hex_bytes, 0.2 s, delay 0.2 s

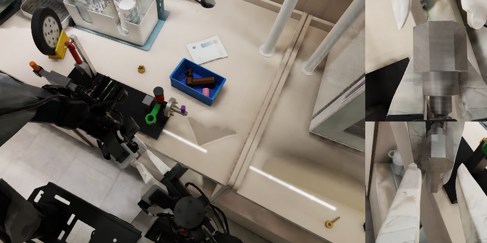R -94 595 151, -64 15 75, 68 -36 64, 27. L -111 623 186, 53 84 -14, -70 34 -63, 22. Camera 695, 0 92 39, 100 0 0

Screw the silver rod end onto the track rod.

80C8058008008008009657FD8038037FC7FA801FFF
